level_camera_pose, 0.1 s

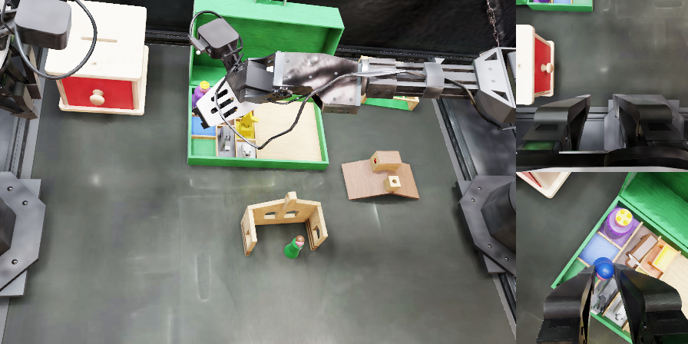R 45 610 463, -32 87 37, 73 -2 68, 17. L -196 494 349, 37 93 4, 10 1 -100, 25. Camera 700, 17 86 48, 98 -19 0
R511653366468587537573498568017 L451624337537593504510501400025

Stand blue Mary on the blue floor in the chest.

R509653368466586537574500567002 L451624337537593504510501400024
